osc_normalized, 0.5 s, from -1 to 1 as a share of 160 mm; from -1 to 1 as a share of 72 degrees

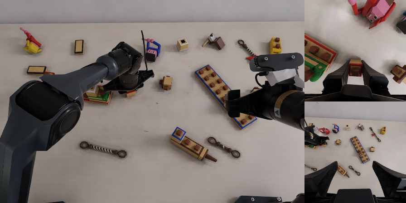R 242 -221 249, 59 4 -80, 7 -100 0, 100. L 409 76 17, 17 7 -98, 35 -94 0, 31. Camera -4 8 698, 47 -1 -88, -2 -100 0

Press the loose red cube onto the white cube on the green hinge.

[0.000, 0.000, 0.000, 0.000, 0.000, 0.000, -1.00, -0.024, 0.028, 0.096, 0.010, 0.016, -0.002, 1.00]
